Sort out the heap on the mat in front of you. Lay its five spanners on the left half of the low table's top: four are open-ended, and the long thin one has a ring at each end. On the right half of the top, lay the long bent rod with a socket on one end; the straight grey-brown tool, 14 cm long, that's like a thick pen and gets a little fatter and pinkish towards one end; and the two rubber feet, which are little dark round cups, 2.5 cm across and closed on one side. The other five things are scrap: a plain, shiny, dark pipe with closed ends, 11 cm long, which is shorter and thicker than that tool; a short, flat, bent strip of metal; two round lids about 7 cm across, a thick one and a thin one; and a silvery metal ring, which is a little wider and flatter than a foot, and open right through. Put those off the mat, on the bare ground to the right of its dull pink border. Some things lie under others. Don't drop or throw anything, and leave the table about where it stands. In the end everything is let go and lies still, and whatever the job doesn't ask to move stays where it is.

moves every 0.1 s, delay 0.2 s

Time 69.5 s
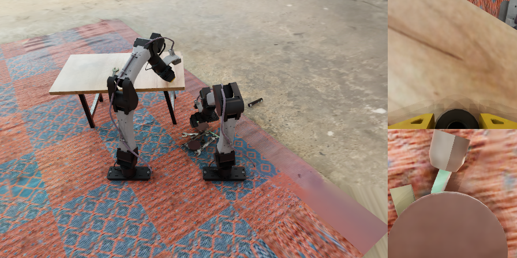C543 R510743523481591536589501545092 L470678532541585534561503420024

R501506494
R500506494
R500506494
R500506494
R501506494
R501506494
R500505495
R500505495
R500505495
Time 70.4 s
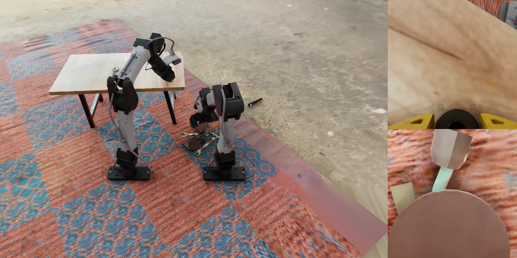C543 R510743522481591536589501545092 L470677532541585534561503420024

R500505495
R500505496
R500504496
R501504496
R500504496
R500504496
R500504496
R500504496
R500504496
R501504496
R501503497
R501502499
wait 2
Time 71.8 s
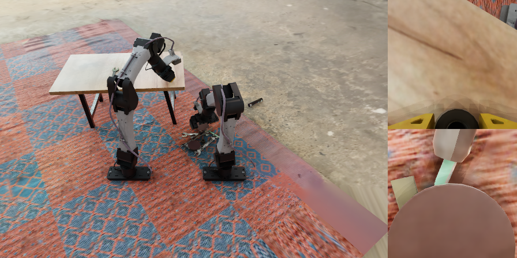C543 R510744521481592535589501545092 L470677532541585534560503420024

R500506501
R499511502
R499514502
R499514501
R499510501
R499508501
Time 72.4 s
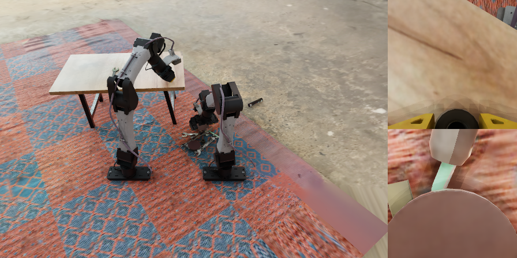C543 R509747522481592535589501545092 L470677532541585534560503420024

R499505500
R500503500
hold
hold
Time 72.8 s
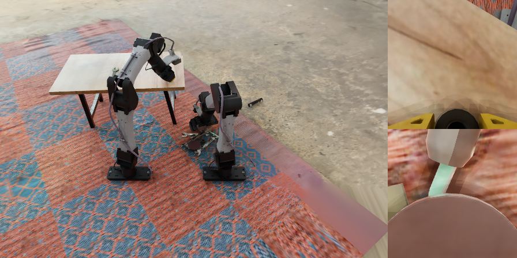C543 R509750522482592535589501545092 L470677532541585534560503420024

hold
R500501500500500500460
R500501500500500500460
R500500500500500500460
R500500500500500500460
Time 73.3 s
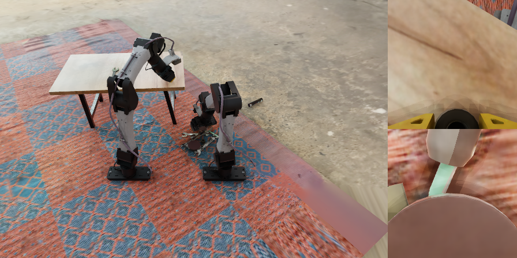C543 R509750522482592535589501545077 L470677532541585534560503420024

R500500500500500500460
hold
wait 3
R496480511504500503490 L500500500500500500515
R492459523507500507490 L500500500500500500515
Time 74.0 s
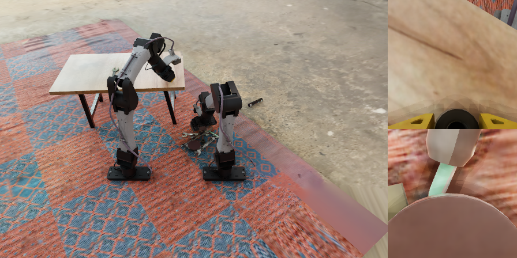C543 R509750522482592535589501545077 L470677532541585534560503420024

R497445523508500509490 L500500500500500500509
R501434523510501510490
R520434521509502509490 L490489490501499500500
R533438522508502508490 L479479479501497500500
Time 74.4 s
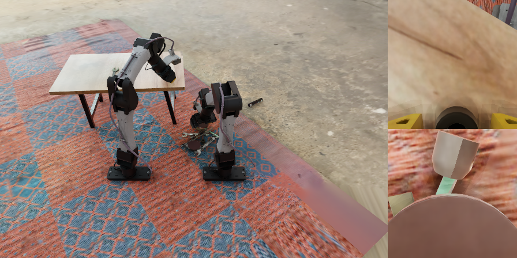C543 R509741525479591535589504545077 L470677532541585534560503420038

R551457529507502505490 L475467463503498499500
R563474534505501503490 L474461455504498497500
R571484536504501500490 L487472455506500498507
R573491535503500499490 L500486460507500499507
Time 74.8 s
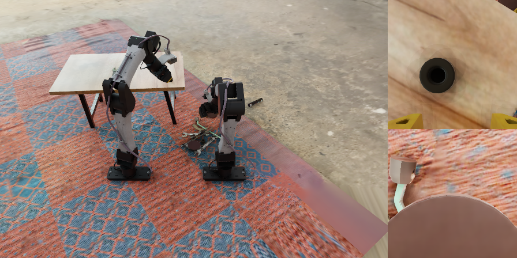C543 R526730532478589539592506538077 L464669520540584536562504421038

R573488535504499499490 L517515464504499498500
R574484536505499499490 L529537468501496497500
R574484536505500498490 L537556473498492496500
R575485535505500498490 L542564479497489496500
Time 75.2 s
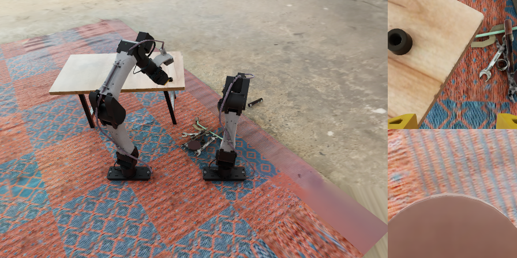C543 R553730542482591538595506532077 L469666506547577544558511419044

R575486535505501498490 L545573490496486497500
R576487534505501498490 L546579498496484499500
R574490532504502498490 L534578498494487503500
R573492531504502497490 L523574495492490506500
